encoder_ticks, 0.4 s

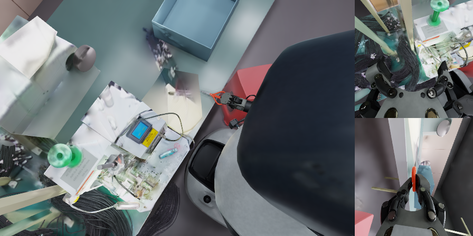R joints -99 -37 15 -84 -175 57 67, 177 -268 18, 97 17 -16, 15 4 99, 8. L joints 101 -53 -145 -120 11 -32 -80, 357 450 373, 76 -30 -57, -38 -92 -1, 121. Camera 227 76 975, 9 -15 -98, -86 -51 0
926,1627,2222,1095,58,2695,2815,8,3195,1445,402,682,2178,1679,1137,121

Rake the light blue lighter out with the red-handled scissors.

845,1575,2360,1131,72,2700,2713,0,3195,1445,402,682,2178,1679,1137,121
